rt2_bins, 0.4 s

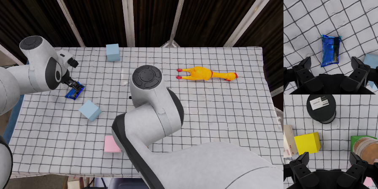R 416 -43 176, 4 -2 -100, -100 5 -4, 85. L 572 324 85, 0 0 -100, -50 -87 0, 85. Camera 223 -22 838, 37 -1 -93, 0 -100 1

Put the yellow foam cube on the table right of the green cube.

0 164 125 114 128 128 146 0 128 128 128 128 128 128 1
